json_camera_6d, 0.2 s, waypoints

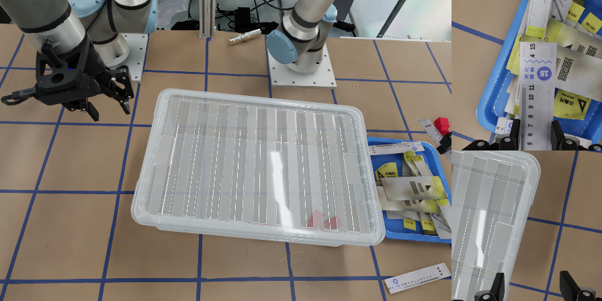R -231 -78 588, 9 50 86, -98 22 -2, 60. L 610 -8 801, -3 48 88, -94 28 -18, 34. Camera 830, 6 -49 -87
{"right": {"position": [-0.231, -0.078, 0.588], "rotation": [0.198, 0.835, -0.513, -0.976, 0.218, -0.022], "gripper": 0.060}, "left": {"position": [0.610, -0.008, 0.801], "rotation": [0.330, 0.836, -0.440, -0.944, 0.276, -0.183], "gripper": 0.034}}

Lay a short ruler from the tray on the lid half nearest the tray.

{"right": {"position": [-0.134, -0.083, 0.598], "rotation": [0.609, 0.558, -0.564, -0.728, 0.675, -0.118], "gripper": 0.060}, "left": {"position": [0.529, -0.060, 0.707], "rotation": [0.723, 0.620, -0.303, -0.689, 0.622, -0.371], "gripper": 0.023}}
